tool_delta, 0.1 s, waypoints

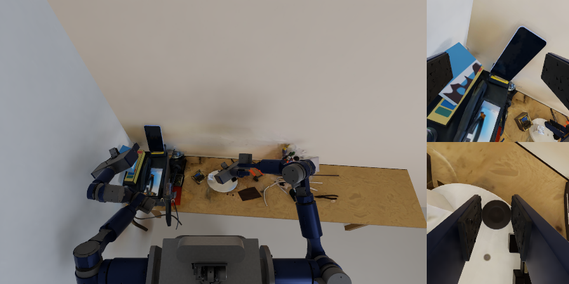R 68 1241 502, -27 88 39, 82 0 57, 27. L -356 911 460, 2 62 78, 89 -37 27, 86. Camera 1294, 1 87 49, 100 -1 0

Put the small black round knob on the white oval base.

R498500504499500500517 L499497500500500500500
